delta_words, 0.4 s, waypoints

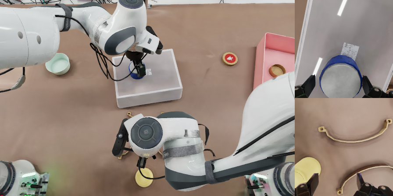R -9 750 87, -2 100 1, 24 0 97, 70. L -53 726 437, -1 100 0, 42 1 -91, 84. Camera 867, 0 93 37, 100 0 0

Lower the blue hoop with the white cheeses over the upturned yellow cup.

R right 38 up 8 away 78 tipaway 1 cw 7 tipright 1 open 1 L right 4 near 1 tipaway 0 open 1
